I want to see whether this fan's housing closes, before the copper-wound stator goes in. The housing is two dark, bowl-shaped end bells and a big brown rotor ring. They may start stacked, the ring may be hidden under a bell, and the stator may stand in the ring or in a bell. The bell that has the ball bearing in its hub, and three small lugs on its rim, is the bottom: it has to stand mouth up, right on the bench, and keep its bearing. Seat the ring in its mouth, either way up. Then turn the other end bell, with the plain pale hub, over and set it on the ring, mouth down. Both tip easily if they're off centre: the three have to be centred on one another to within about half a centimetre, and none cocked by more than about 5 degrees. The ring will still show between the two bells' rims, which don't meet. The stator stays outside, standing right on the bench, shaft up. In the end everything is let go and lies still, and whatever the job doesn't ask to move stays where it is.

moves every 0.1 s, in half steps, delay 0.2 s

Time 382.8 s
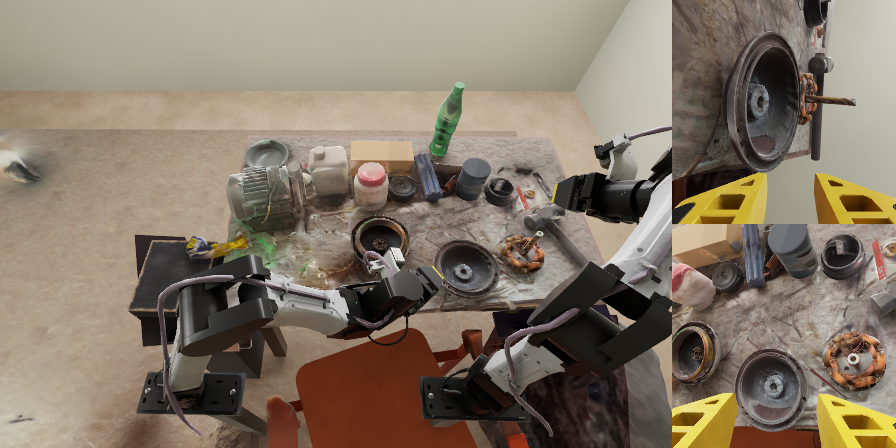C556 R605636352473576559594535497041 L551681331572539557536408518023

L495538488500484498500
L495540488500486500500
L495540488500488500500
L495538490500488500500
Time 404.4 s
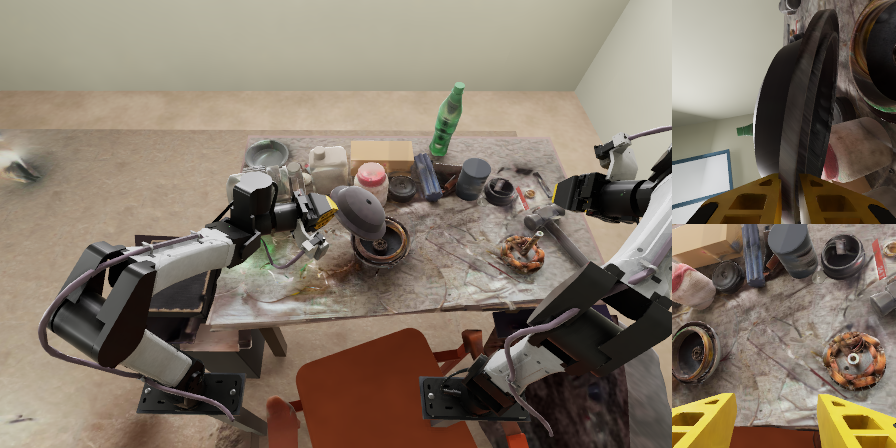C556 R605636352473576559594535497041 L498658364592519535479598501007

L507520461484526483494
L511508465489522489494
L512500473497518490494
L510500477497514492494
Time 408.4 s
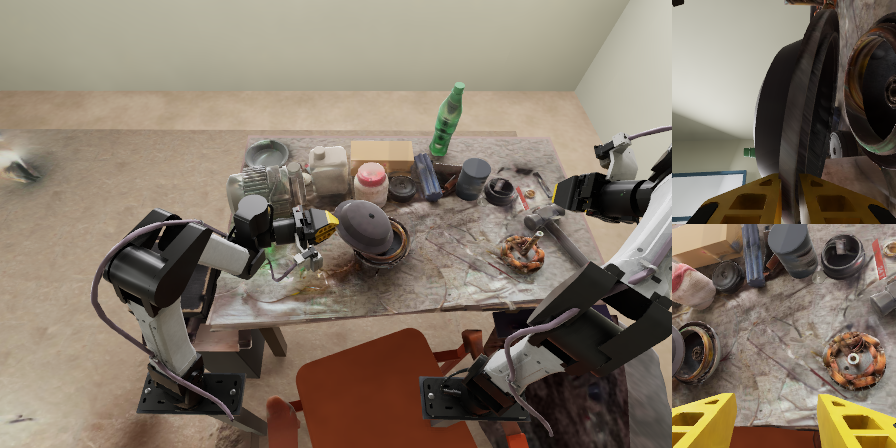C556 R605636352473576559594535497041 L499670361597509522492600496007

L501492494502502500494
L501500494
L501500494
L501506494500502502494
L501510494
L501510494500502502494
L501516494498502504494
L502520496
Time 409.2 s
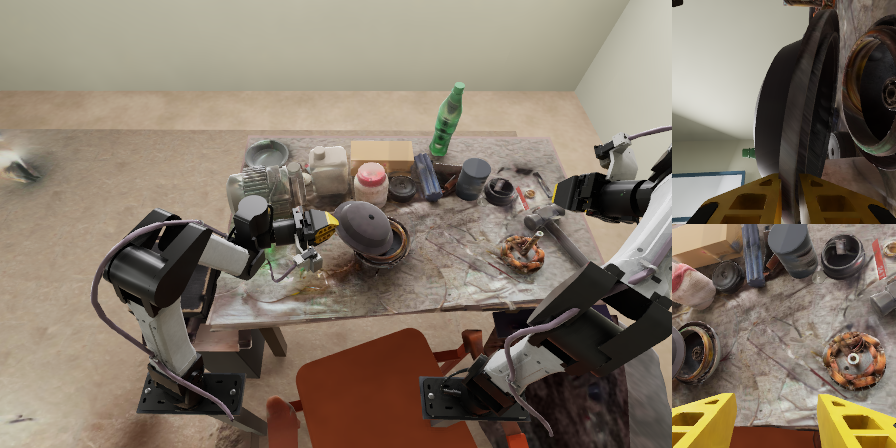C556 R605636352473576559594535497041 L499671361597509522492600495007

L502520496498502504494
L502522496498502504494
L502522496498502504494
L502522496
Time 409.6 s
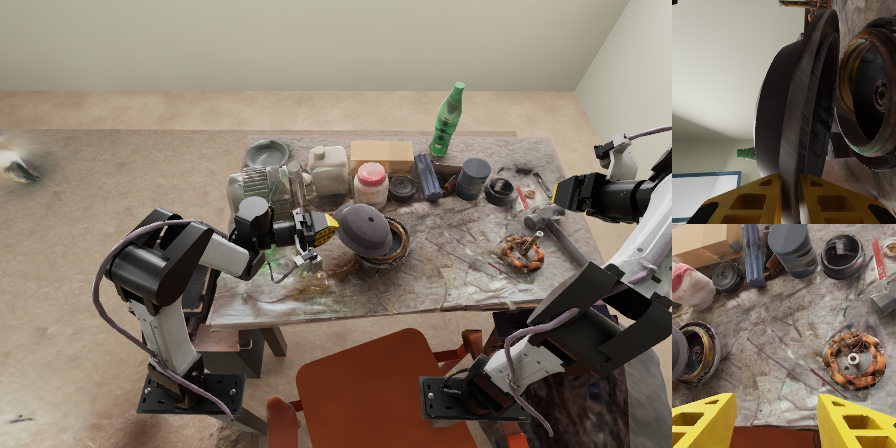C556 R605636352473576559594535497041 L499673361597511522490599494007

L502524496497502506494
L502526496497500506494
L502520496
L504518498500502504494
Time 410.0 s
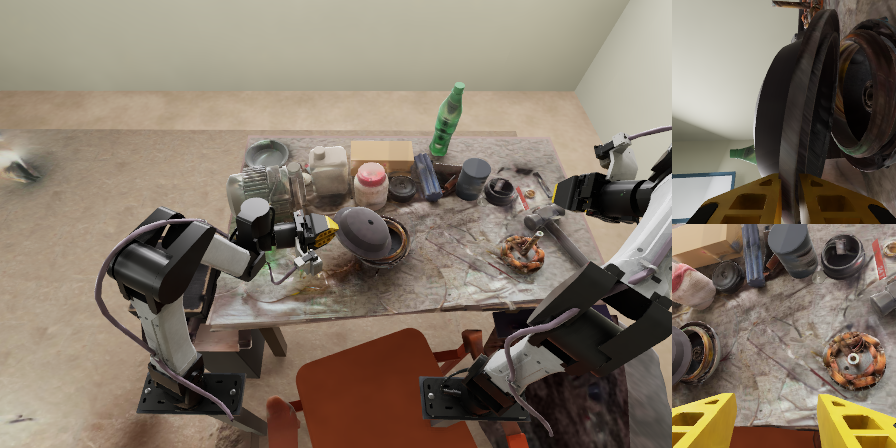C556 R605636352473576559594535497041 L498676361597513521488599491007

L502522498
L504522498498502504494
L502528498496500504494
L502532498495500507494
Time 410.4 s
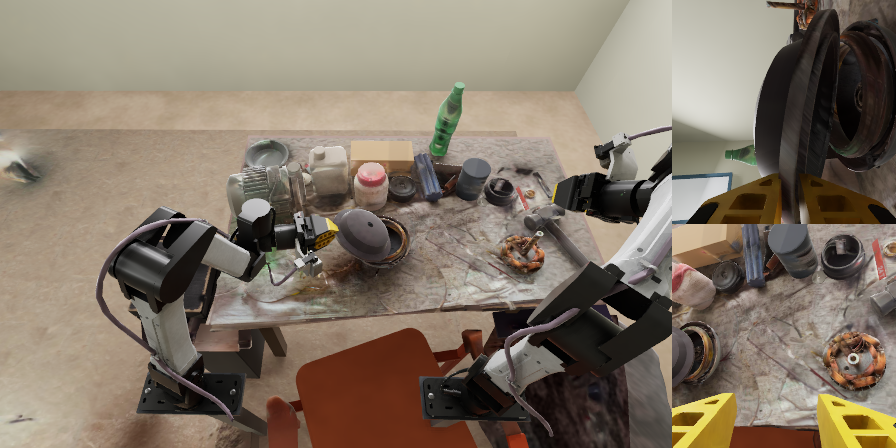C556 R605636352473576559594535497041 L498676360597514521488599492007

L502534498493500507494
L500500500500500500494
hold
hold
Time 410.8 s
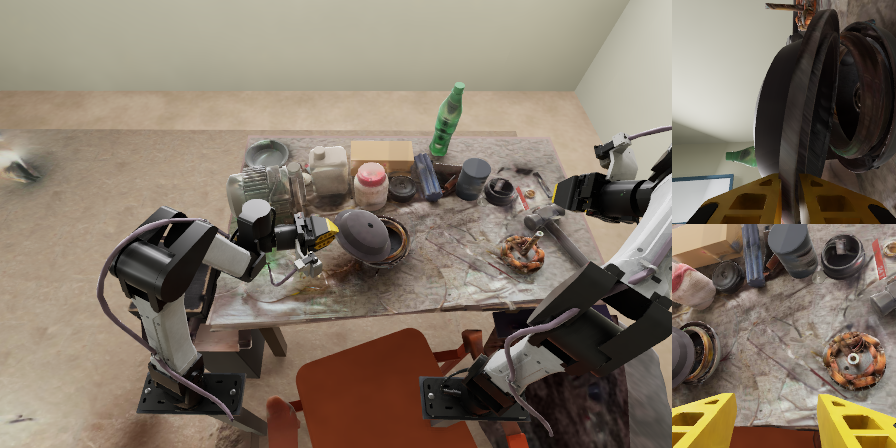C556 R605636352473576559594535497041 L498677360597514521488599493007

hold
L500526500502500498507
L500546500504498496500
L500548498
L497562494490498501500
L495570494488498503500
L495578492488498503500
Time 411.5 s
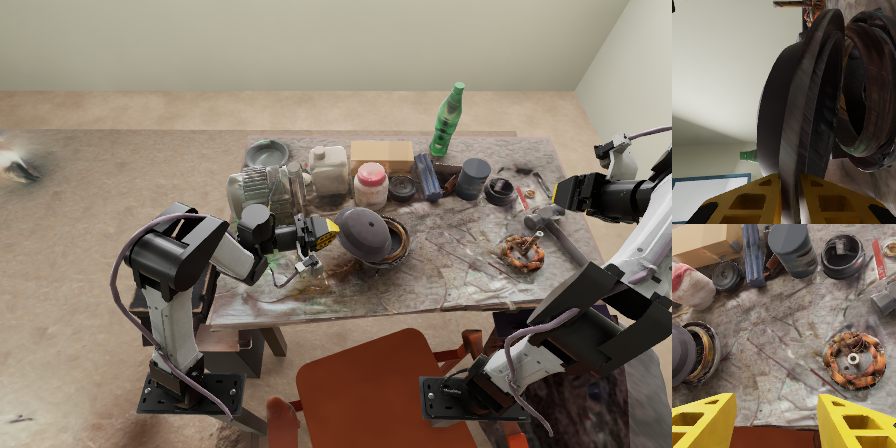C556 R605636352473576559594535497041 L499677361597507522493600501007

L495576492486498505500
L495574492485498507500
L497572492483498510500
L497564494485498509500
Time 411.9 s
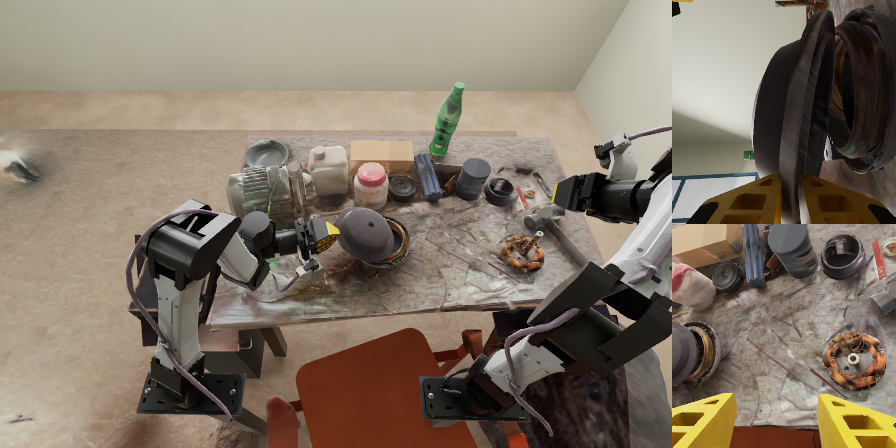C556 R605636352473576559594535497041 L499681361598503521496600503007

L497562494485498509500
L498562496487498509500
L498558496487498509500
L500558496489498509500
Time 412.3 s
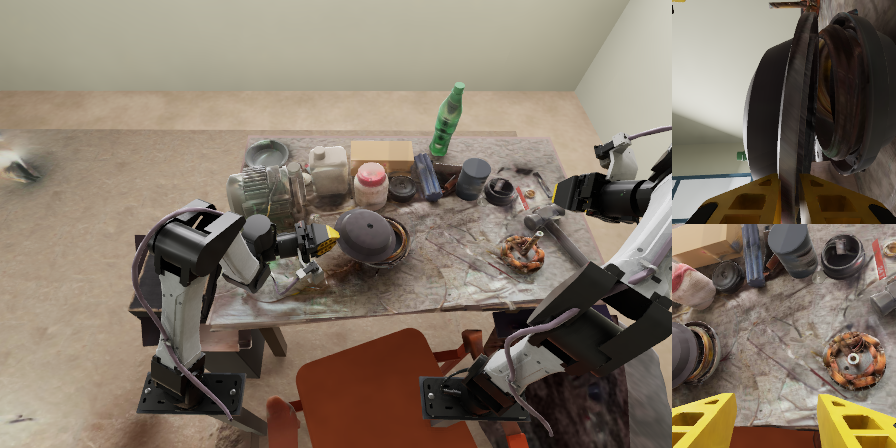C556 R605636352473576559594535497041 L499684361598504521495600501007

L500556498491496507500
L500556498491496507500
L500550498491496507500
L500540500491496507500
